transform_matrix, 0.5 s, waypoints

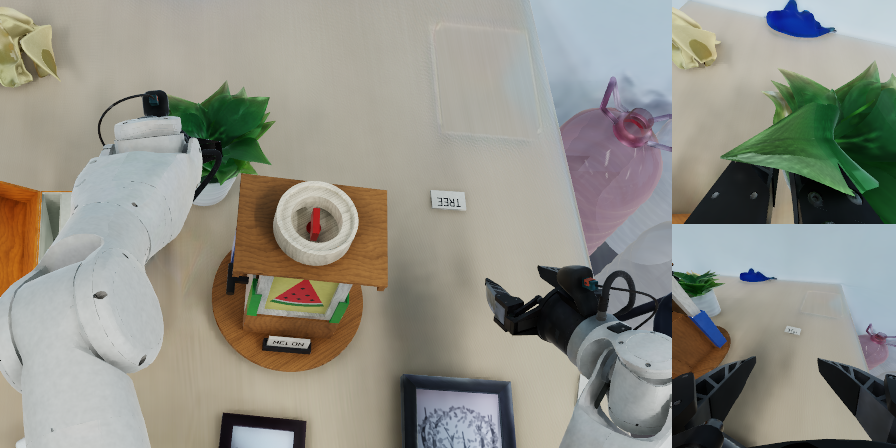R 452 -300 139, 77 23 -59, 26 -96 -3, 80. L 681 160 88, 58 -11 -81, 4 -99 17, 4. Camera 11 193 1170, 45 -21 -87, -9 -98 19
right matrix: 0.577 0.264 0.773 0.452 0.129 -0.964 0.232 -0.300 0.806 -0.034 -0.590 0.139; gripper: 0.080
left matrix: 0.813 0.035 0.581 0.681 0.124 -0.986 -0.115 0.160 0.568 0.166 -0.806 0.088; gripper: 0.004

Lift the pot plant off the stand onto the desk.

left matrix: 0.813 0.035 0.582 0.680 0.125 -0.986 -0.114 0.160 0.569 0.166 -0.805 0.088; gripper: 0.024
